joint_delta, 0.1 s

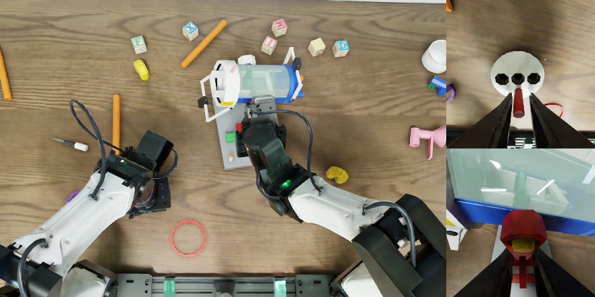R joints 37 93 34 26 25 15, 367 -59 100, 86 13 -49, 16 -99 2, 27. L joints -25 80 38 -46 2 -32, 186 160 35, 2 -3 -100, 14 -99 4, 28. Camera 40 33 856, 32 -3 -95, 0 -100 4

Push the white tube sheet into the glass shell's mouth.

R500500500500500500473 L500500499499485496499
